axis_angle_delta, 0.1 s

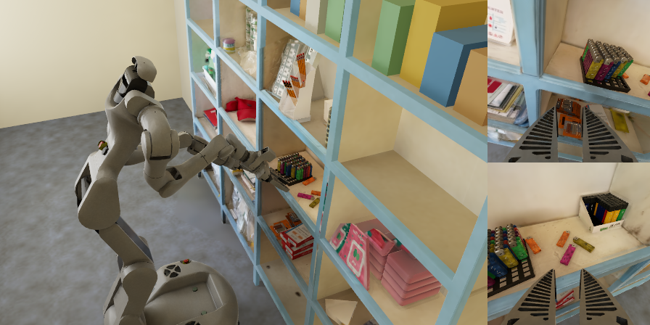R 569 -84 68, 70 -25 -67, -33 -94 0, 45. L 506 145 16, 80 -3 -60, 14 -96 23, 45. Base. Camera -182 -1477 1269, 30 77 -56, 93 -37 0

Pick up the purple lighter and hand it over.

right position: 0.7 0.1 0.5; rotation: -0.01 -0.64 -0.77 0.6; gripper: 4.7
left position: 0.3 -0.3 0.4; rotation: -0.40 -0.91 0.12 0.8; gripper: 4.6
base: 0.0 0.0 0.0
